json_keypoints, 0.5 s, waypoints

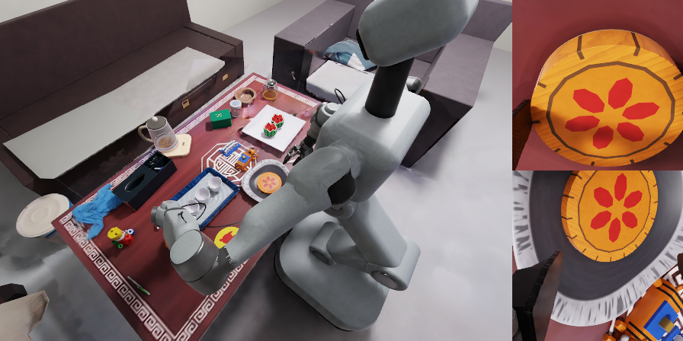R 239 -54 156, 27 46 -84, 42 73 54, 66. L 430 546 11, 18 18 -97, -70 71 0, 82. Camera -49 535 1035, 36 -43 -83, -76 -65 0
{"right": {"points": [206.0, -109.4, 256.8, 220.4, -84.8, 132.6, 256.8, -22.4, 178.8]}, "left": {"points": [408.4, 524.4, 126.5, 394.2, 582.3, 10.7, 465.8, 510.2, 10.4]}}

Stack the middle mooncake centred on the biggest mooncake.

{"right": {"points": [202.3, -123.0, 254.8, 209.3, -111.4, 126.1, 255.4, -39.0, 171.9]}, "left": {"points": [397.2, 492.2, 172.4, 387.9, 545.3, 56.5, 449.8, 483.0, 56.3]}}
